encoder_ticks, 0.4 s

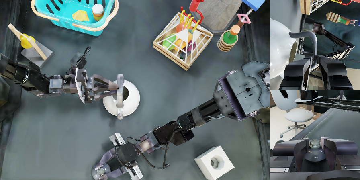R joints 22 41 17 -10 -46 6, -245 80 28, -47 85 -22, 88 48 -1, 21. L joints -2 19 60 -4 -78 -101, -13 41 116, 1 -100 0, 20 0 98, 7. Camera -242 -14 848, 29 0 -96, 0 -100 0
2298,2511,2242,1931,1521,2118,21,2023,2261,2732,2005,1157,903,7

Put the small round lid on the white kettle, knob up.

2290,2434,2289,1936,1556,2119,0,2029,2267,2733,2018,1150,900,0
